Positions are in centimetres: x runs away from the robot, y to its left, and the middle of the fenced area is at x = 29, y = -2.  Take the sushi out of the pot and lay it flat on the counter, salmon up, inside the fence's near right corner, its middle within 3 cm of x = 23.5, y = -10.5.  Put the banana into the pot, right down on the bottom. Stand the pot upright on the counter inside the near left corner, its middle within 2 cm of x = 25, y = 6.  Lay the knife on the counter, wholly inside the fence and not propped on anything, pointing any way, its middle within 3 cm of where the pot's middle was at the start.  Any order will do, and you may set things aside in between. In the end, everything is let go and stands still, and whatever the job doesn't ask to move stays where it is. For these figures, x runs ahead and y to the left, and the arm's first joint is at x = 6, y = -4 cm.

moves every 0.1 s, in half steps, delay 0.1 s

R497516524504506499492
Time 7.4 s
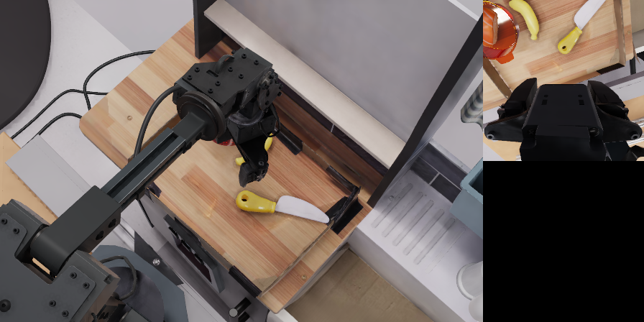C570 R500682318493599485454510588056

R490532551507510496492
R486542558505510496487
R484550559499506498491
R485544555499504498500
R485544555502506499500
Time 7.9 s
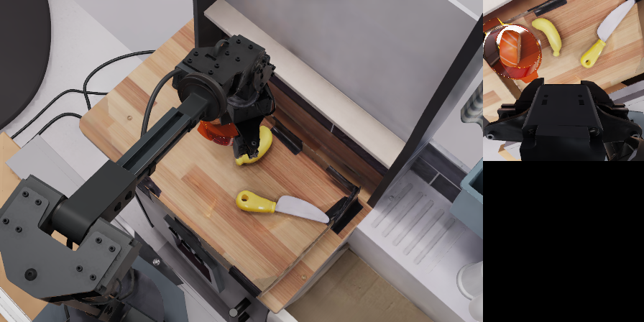C570 R499689329496600491463506593041

R485546555504508499500
R485536540500506500500
R486532531500506500500
R489528533503508497500
R488526529501506498500
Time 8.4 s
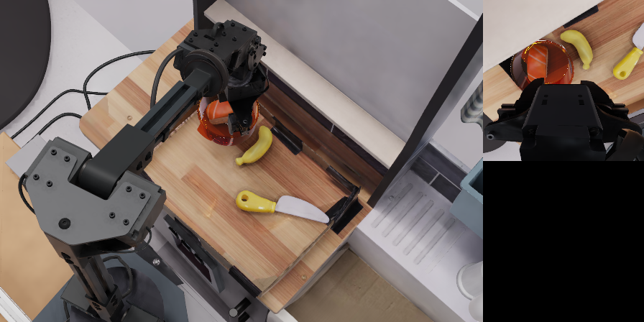C570 R498696339497600496470503595040

R489522524500506500500
R489520520502506499500
R490518516501504498500
R489514514500504500500
R491514513500504500500
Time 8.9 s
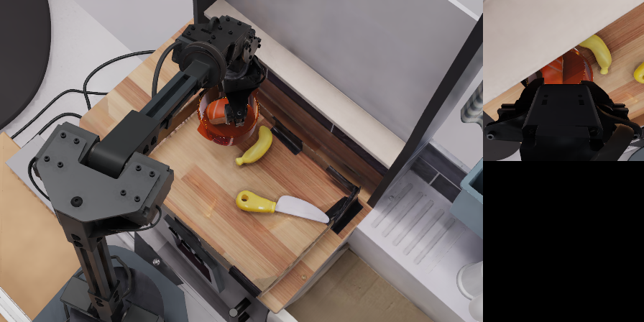C570 R497700345499600499477500597040

R492514515501506498500
R492514515503508497500
R490514509
R491508505
R492506502
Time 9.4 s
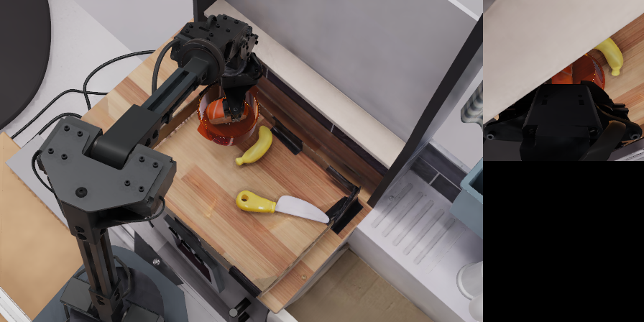C570 R497702348500600502483498598040

R494506502
R494506500
R494506500
R494504502
R496502501
hold
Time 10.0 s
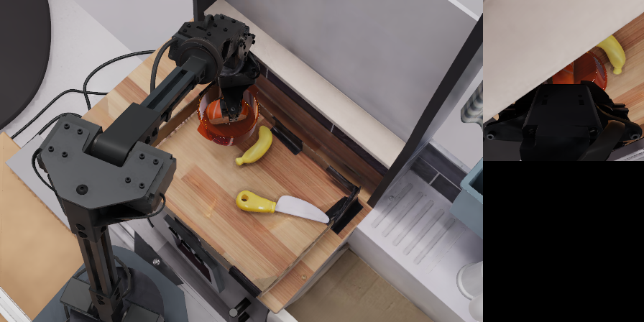C570 R496703348500600502482498598040

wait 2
R503516495498502501500
R505532488497502503500
R500530494
R497524503
R497524503
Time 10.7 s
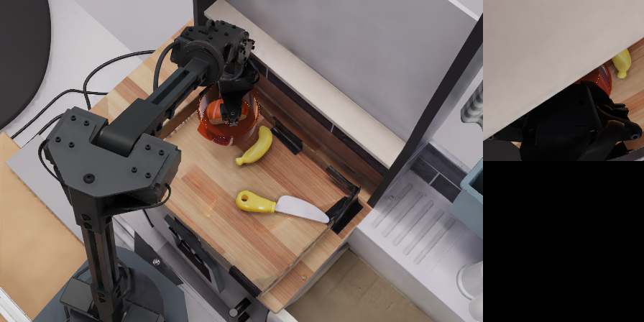C570 R496707348499600501482499598040

R499524496
R500522494
R500520494
R501512496
R501506496
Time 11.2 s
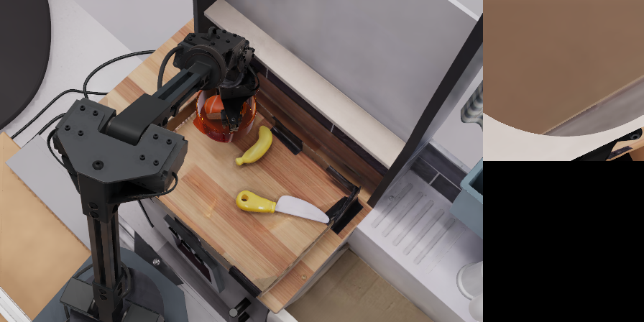C570 R496712348500600501483499598040

R501504498500500500492
R501502498500500500492
R501502498498500501484
R501502498498502501484
R501500498500500500484
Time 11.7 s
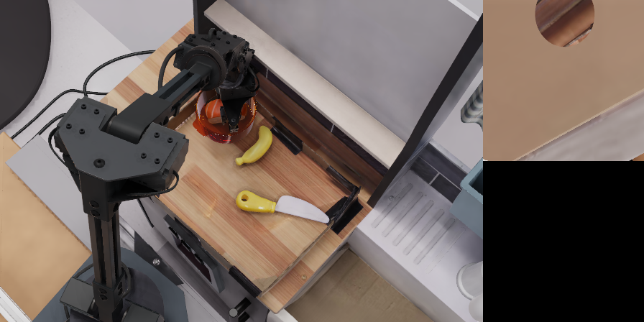C570 R496713348500600501483499598027

R499500498500500500484
R499500498500500500492
R500500500500500500492
R502482499500500500492
R506464498
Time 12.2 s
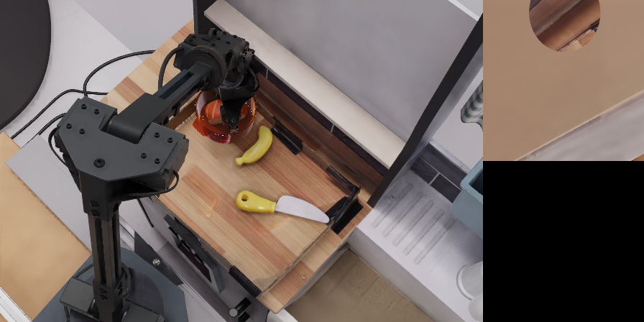C570 R496713348500600501483499598026

R504452501
R502448501
R504442505507500496490
R504444507508500498490
R504462505506500498490
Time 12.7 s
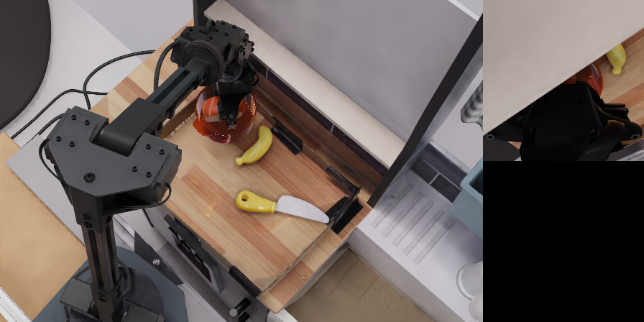C570 R495706347498600497482503598026

R504478505505500496490
R503484503
R503486503
R503486503
R503486503
R503490503
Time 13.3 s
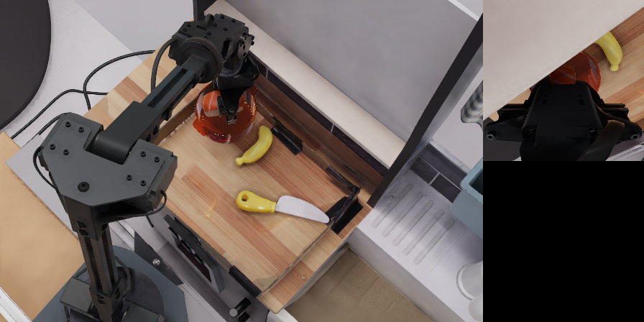C570 R496703347498600498482501598026

R503494503
hold
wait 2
R504504472
R510508445
R516506428
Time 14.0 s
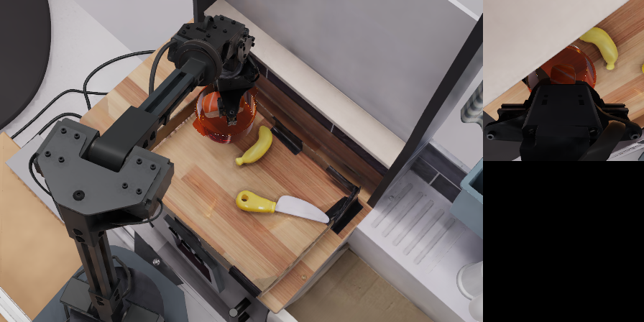C570 R496702344498600499482501598026

R520504427
R518502436
R519502438
R517504432
R516502437
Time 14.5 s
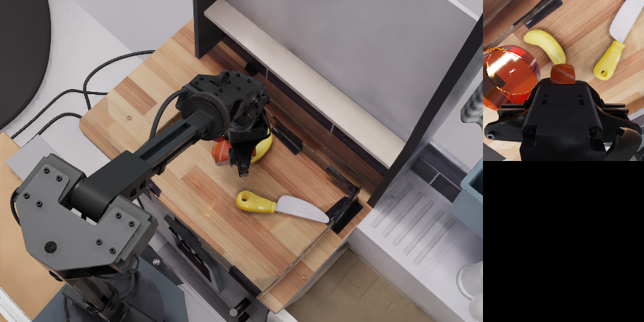C570 R500703327498600499482501598026

R518502436
R519504432
R518504434
R518508434
R516512435
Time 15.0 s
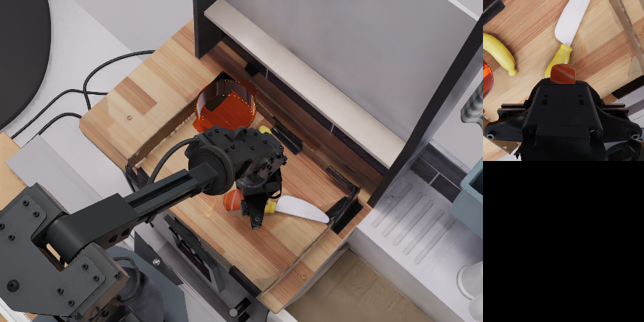C570 R504704311498600499481500598026

R510510451
R508520464
R506528471
R500530473499502504490
R499520484
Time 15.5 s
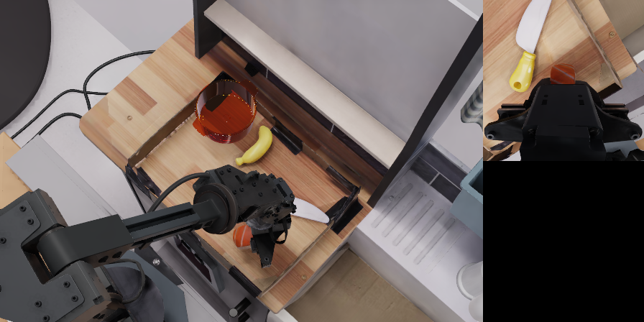C570 R507707301501600501482499598026

R499520490
R498526492
R493526492
R494524493
R494522495
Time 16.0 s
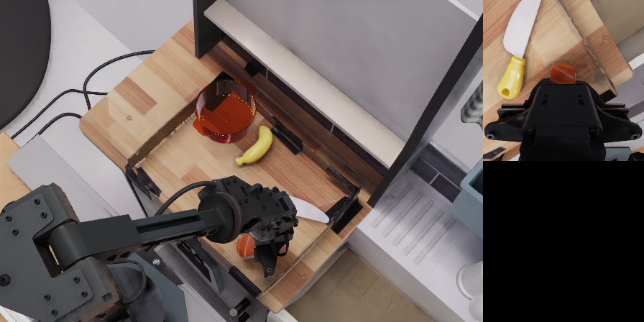C570 R508710299502600501482499598026

R494524495
R495524497
R493518496
R493512496
R493510498499502504514
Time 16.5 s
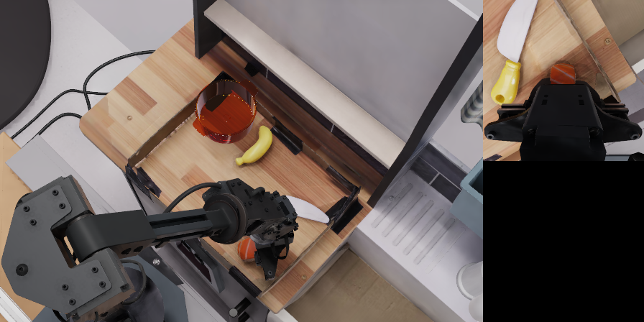C570 R508713299502600501482499598026

R493510498499502504512
R493510496497500505508
R495506497
R498504501
hold
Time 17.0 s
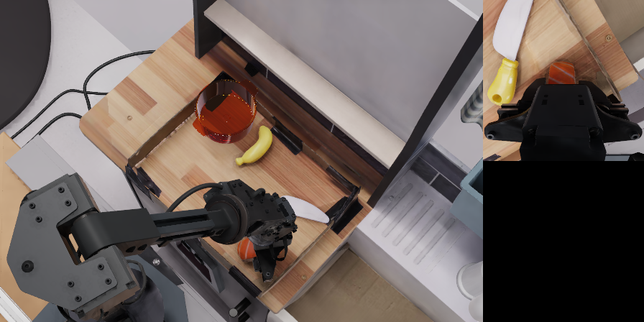C570 R507714299500600501483499598037

hold
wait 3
R503468503501500498500
R508438506503500495500
R504444534503494495492
R500456563504488493492
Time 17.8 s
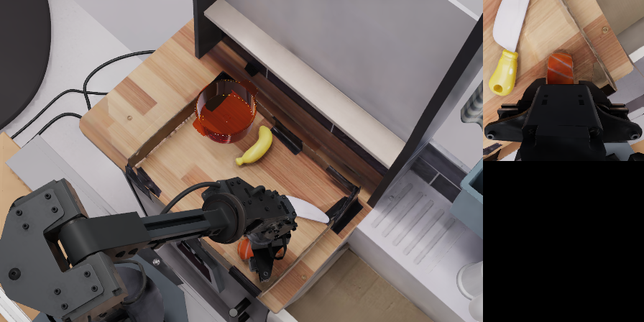C570 R506710299497600499483500599035

R489470562501486498484
R490480566501484498486
R490492572501484498492
R488496571500484500500
R485500569498484501500
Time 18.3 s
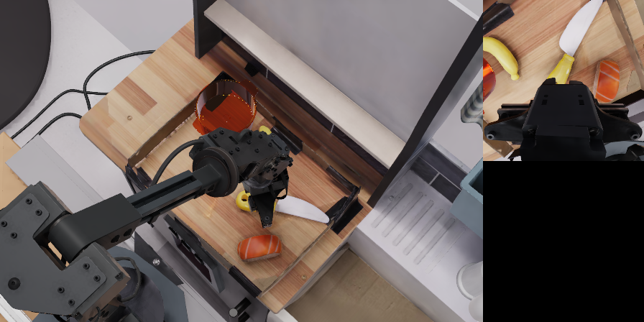C570 R506704315501600502473498596016

R485500569498484501500
R488502556498484501500
R489502547498484501500
R489500541498484501500
R490500536500486500500
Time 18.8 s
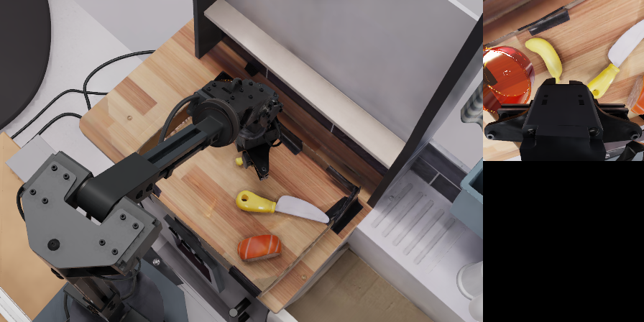C570 R503704329500600501461499592016

R493498531500486500500
R495498526500488500500
R496500522500490500500
R495498518500490500500
R494498516498488501500
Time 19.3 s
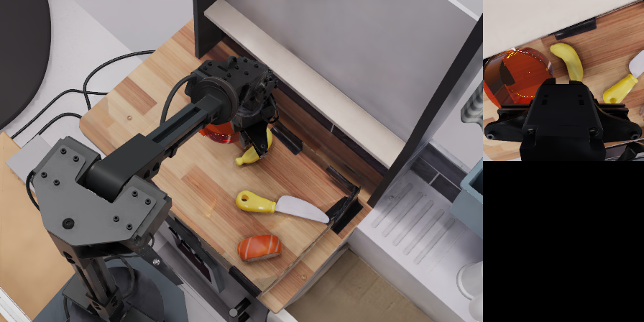C570 R502704336500600502454499589016

R494498516498488501500
R495500518500488500500
R496498514500490500500
R498498507
R497498505
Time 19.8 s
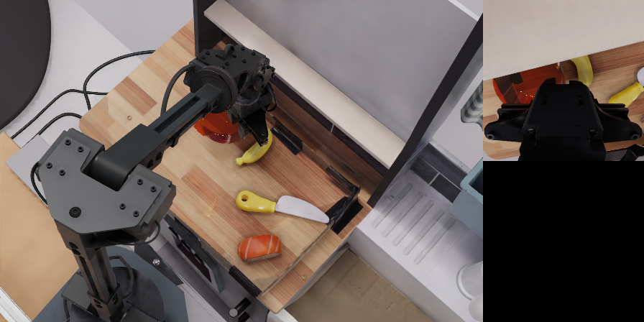C570 R501704339500600501447499585016

hold
hold
hold
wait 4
R499514496
R498530494
